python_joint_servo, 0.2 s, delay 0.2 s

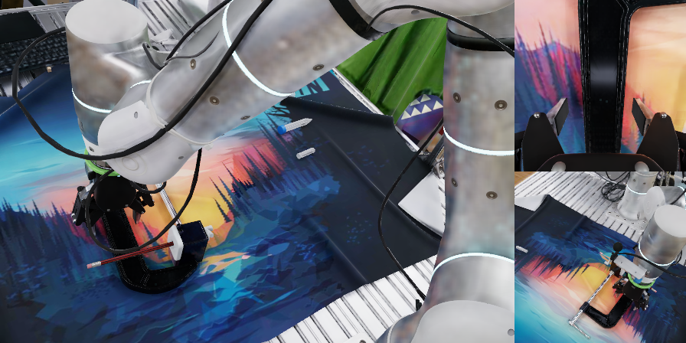R joints 31 -29 4 119 -7 56 47, 505 207 21, -1 -4 -100, -11 -99 4, 75. Camera -19 437 815, 48 -51 -71, -53 -82 22
arm.servo_j([0.534, -0.500, 0.065, 2.079, -0.119, 0.972, 0.815])
arm.gripper.move(0.075)

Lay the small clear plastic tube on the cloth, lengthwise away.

arm.servo_j([0.514, -0.400, 0.070, 2.066, -0.090, 0.858, 0.803])
arm.gripper.move(0.038)
